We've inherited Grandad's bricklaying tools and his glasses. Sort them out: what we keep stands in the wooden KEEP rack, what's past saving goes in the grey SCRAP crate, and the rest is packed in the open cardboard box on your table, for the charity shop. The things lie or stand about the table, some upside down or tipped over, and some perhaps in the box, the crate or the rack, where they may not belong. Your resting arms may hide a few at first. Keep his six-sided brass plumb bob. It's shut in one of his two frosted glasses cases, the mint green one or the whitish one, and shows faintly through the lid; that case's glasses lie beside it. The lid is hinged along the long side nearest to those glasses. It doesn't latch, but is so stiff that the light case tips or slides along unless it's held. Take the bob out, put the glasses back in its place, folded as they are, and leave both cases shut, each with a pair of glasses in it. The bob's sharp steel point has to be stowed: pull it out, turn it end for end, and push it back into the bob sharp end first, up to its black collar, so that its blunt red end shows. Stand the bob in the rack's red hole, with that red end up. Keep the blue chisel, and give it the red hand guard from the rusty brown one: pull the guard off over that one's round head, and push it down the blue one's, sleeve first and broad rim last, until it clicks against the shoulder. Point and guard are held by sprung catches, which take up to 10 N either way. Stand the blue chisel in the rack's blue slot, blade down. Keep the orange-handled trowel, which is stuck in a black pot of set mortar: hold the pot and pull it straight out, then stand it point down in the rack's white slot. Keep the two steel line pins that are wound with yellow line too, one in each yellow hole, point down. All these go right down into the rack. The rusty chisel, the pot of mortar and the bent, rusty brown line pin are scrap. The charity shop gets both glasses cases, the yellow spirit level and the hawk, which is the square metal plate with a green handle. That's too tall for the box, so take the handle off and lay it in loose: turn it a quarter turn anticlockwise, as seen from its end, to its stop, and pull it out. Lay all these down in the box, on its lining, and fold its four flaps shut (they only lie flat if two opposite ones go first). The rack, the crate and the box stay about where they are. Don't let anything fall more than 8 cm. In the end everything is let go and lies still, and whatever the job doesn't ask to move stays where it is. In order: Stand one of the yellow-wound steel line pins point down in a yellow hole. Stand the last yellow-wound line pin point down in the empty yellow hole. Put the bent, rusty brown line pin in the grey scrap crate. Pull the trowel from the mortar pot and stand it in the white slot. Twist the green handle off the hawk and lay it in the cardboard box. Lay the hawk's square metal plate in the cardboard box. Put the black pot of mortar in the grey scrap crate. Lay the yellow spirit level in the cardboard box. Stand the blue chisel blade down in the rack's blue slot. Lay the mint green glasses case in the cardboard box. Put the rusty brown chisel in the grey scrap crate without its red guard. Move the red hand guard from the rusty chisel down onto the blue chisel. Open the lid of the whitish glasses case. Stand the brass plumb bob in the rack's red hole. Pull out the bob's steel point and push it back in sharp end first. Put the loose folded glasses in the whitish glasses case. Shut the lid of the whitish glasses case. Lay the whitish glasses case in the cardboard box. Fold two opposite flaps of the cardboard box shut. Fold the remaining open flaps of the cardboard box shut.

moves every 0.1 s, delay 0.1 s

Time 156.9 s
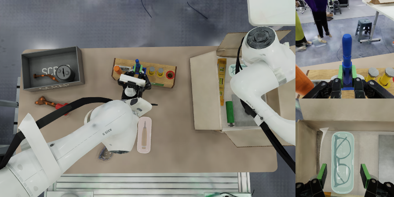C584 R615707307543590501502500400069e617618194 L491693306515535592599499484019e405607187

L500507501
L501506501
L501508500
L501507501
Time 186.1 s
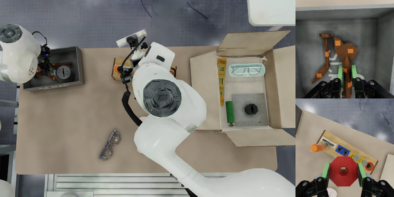C584 R492663300482588545594501535056e582609181 L383723315484599498486500599026e389620201

R491508518503500499490 L499476499
R496503510 L500479497
R499501504 L501485497
R500501503 L501489499
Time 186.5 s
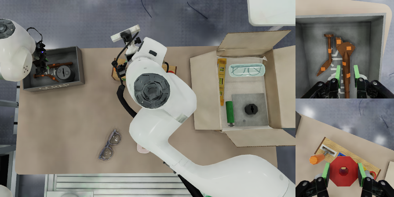C584 R489665304483587547593499536056e579613185 L383715316483599498486499599028e389618200

R500503502 L500485499
R499502502 L501487498
R500501502 L501493498
R500503501 L500498498
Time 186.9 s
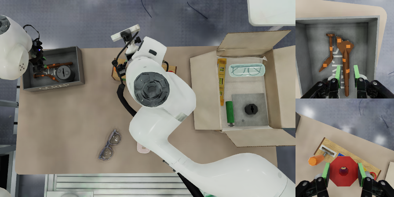C584 R489666305483587547593499536056e579613186 L383709316483599498486499599028e390617199

R501506501
R500506501 L501501498
R500506501 L501501498
R501506500
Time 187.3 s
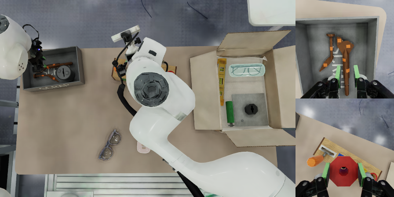C584 R489669305483587547593499536056e579614186 L383709316483599498486500599028e390617199

R501506500
R501503500
hold
hold
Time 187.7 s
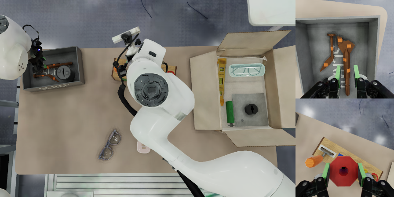C584 R489670305483587547593499536056e579614186 L383709315484599498486500599028e390617199

hold
R501509500
R501518500
R500515501
R500512502
R500512500
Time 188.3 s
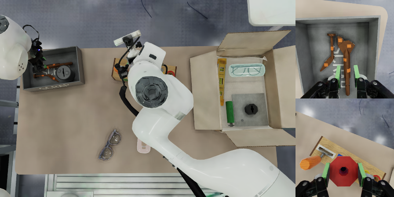C584 R489676305483587547594499535056e579614187 L383709315484599498486500599028e390617199

R500515500
R499511501
R500507500
R500507500
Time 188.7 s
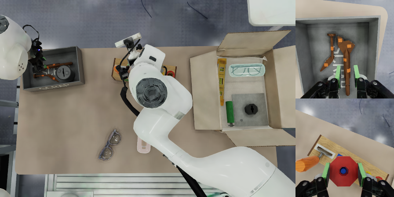C584 R489680305483587547594499535056e579615187 L383709315484599498486500599028e390617199

R500507501
R499508501
R499508501
R500507500
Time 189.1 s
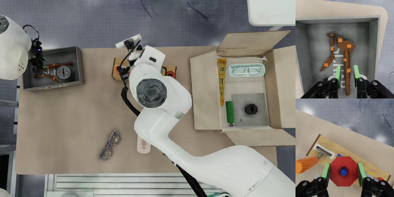C584 R489683306483587547594499535056e579615188 L383709315484599498486500599028e390617199

R500503500
R500503499
R500503499
R500503499
R500503499
R500503500
R500503500
R500503500
R500503500
R500503500
R500503500
R500503500
R500503499
R500503499500500500514
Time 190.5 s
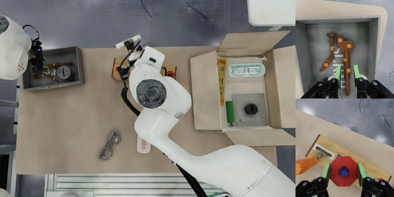C584 R489683306483586547594499535056e579615188 L383709315484599498486500599028e390617199

R500503499500500500514
R500503500500500500514
R500500501500500500508
R500496502
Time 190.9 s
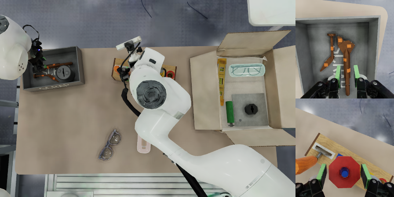C584 R489685306483586547594499535070e579615188 L383709315484599498486500599028e390617199

R500498500
hold
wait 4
R500485500
R500470500
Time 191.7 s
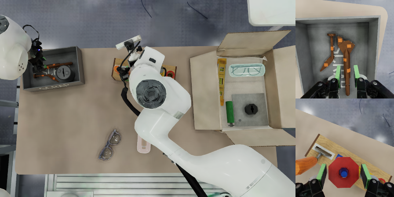C584 R489683306483586547594499535070e579615188 L383709315484599498486500599028e390617199

R501461498
R501464497
R500482499
R500495500
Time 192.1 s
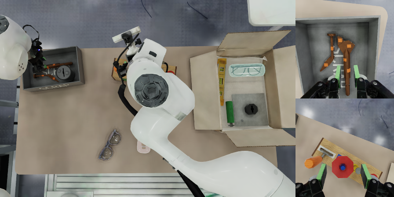C584 R489669306483586547594499535070e579614186 L383709315484599498486500599028e390617199

R499503500
hold
hold
hold
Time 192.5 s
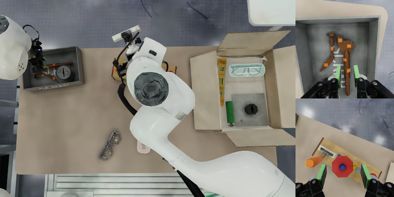C584 R489669306483587547594499535070e579613185 L383709315484599498486500599028e390617198

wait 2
R502500485497501503460 L512497492499506500540
R504501469495502506460 L523494484499511499540
R507500460494502508460 L530491479499512499540
R505501476497501505460 L514495488500506499538
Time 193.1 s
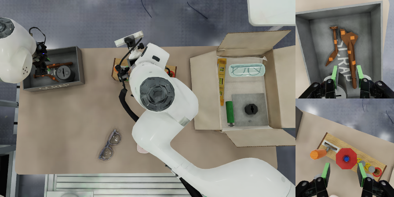C584 R490669298479588543594506533052e581610182 L389708311484599498497501600045e391614196

R503503479496501504460 L514497489500506499528
R502503472494501506462 L521497486499510499519
R506501461493501508471 L530492479499512499509
R506499476497501504481 L516494488500507500500
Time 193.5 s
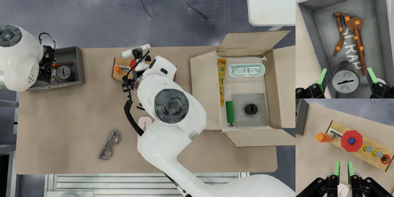C584 R491670287473589537594516530014e585604174 L398705305485599499510502599078e393609190

R504502478497501504491 L513498489500507499500
R501503472494501506500 L521499486499510499500
R506502462493501508500 L530495479499512499500
R505499476497501504500 L516494487500507499500
